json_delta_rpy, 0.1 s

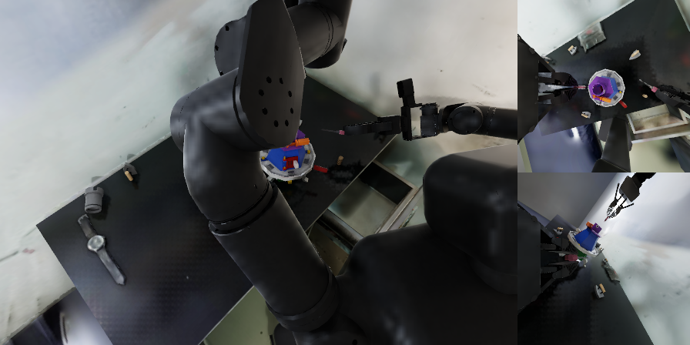R 488 -73 118, 19 96 -20, 67 -28 -69, 15. L 447 178 278, -3 12 -99, -98 -20 0, 3. Camera -29 326 767, 54 -12 -83, -21 -98 1

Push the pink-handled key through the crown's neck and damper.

{"right": {"position": {"x": -2.3, "y": 7.0, "z": 7.2}, "rotation": {"roll": 1.5, "pitch": 3.6, "yaw": 1.4}, "grip": 0.00}, "left": {"position": {"x": 0.6, "y": 0.7, "z": 0.2}, "rotation": {"roll": 0.1, "pitch": 0.0, "yaw": -0.1}, "grip": 0.00}}
